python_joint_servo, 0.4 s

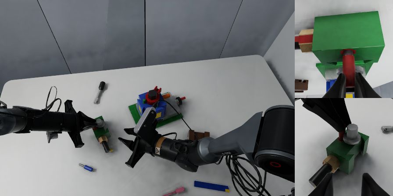R joints 55 120 -44 1 -45 -2, 279 83 96, 53 74 -42, 81 -58 1, 28. L joints 6 111 -50 -69 46 -42, 344 192 82, 22 -65 -73, 97 26 6, 11. Camera 10 48 710, 55 -8 -83, -14 -99 0
right.servo_j([0.958, 2.102, -0.775, 0.024, -0.791, -0.038])
right.gripper.move(0.028)
left.servo_j([0.110, 1.936, -0.873, -1.212, 0.809, -0.724])
left.gripper.move(0.011)

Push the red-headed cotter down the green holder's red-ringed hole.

right.gripper.move(0.029)
left.servo_j([0.131, 1.974, -0.868, -1.285, 0.836, -0.720])
left.gripper.move(0.009)
